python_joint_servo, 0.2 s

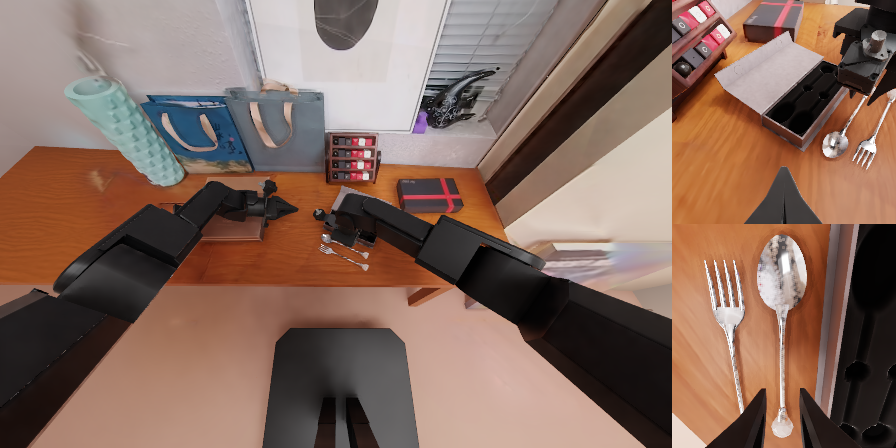R joints -36 9 64 -65 -33 16 78, 509 -9 48, -1 1 -100, 91 -42 -1, 21. L joints 36 -25 -36 44 -9 -64 30, 587 154 104, 19 -89 -40, -98 -21 0, 0. Torso joints 15. Base. Camera 219 27 650, 50 0 -86, 0 -100 1
right.servo_j([-0.621, 0.149, 1.114, -1.135, -0.579, 0.271, 1.357])
right.gripper.move(0.021)
left.servo_j([0.623, -0.442, -0.632, 0.765, -0.161, -1.125, 0.524])
left.gripper.move(0.000)
torso.move(0.015)
base.move(0.000, 0.000, 0.000)

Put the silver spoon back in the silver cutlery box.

right.servo_j([-0.621, 0.149, 1.112, -1.135, -0.579, 0.271, 1.353])
right.gripper.move(0.022)
